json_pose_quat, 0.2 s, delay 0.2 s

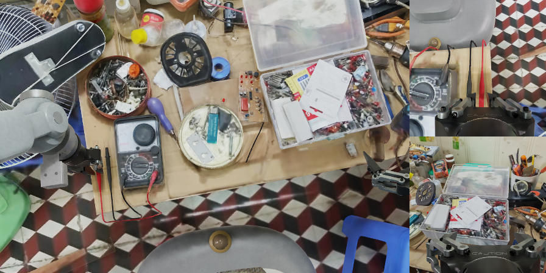R 296 -331 215, 77 21 -60, 26 -97 -1, 101. L 334 259 17, -17 -14 -97, -2 99 -14, 20. Camera 168 34 1165, 19 -2 -98, -12 -99 0
{"right": {"position": [0.296, -0.331, 0.215], "rotation": [0.063, -0.887, -0.113, -0.442], "gripper": 0.101}, "left": {"position": [0.334, 0.259, 0.017], "rotation": [0.088, 0.006, -0.994, 0.070], "gripper": 0.020}}

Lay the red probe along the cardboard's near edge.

{"left": {"position": [0.333, 0.259, 0.009], "rotation": [0.088, 0.007, -0.994, 0.070]}}
